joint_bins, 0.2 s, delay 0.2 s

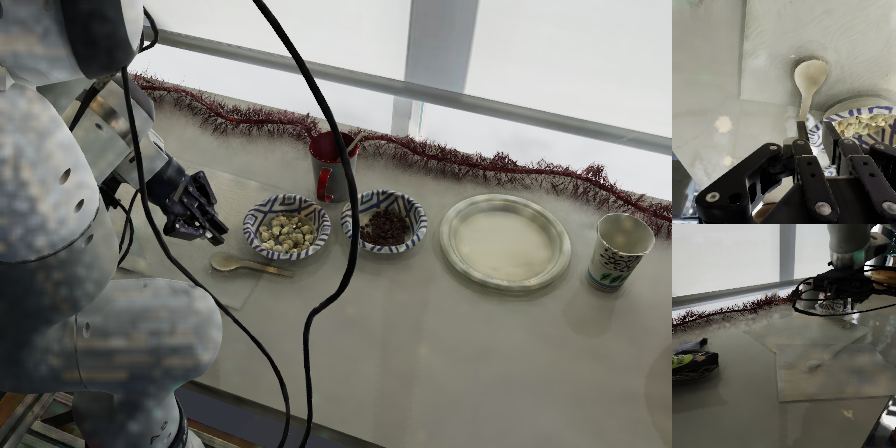R joints 26 -3 5 -154 -45 129 145, 350 83 86, 11 -57 -82, 98 20 -1, 19. Camera -268 -374 912, 63 25 -73, 37 -93 0

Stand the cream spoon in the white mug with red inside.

126 141 128 130 119 136 139 163
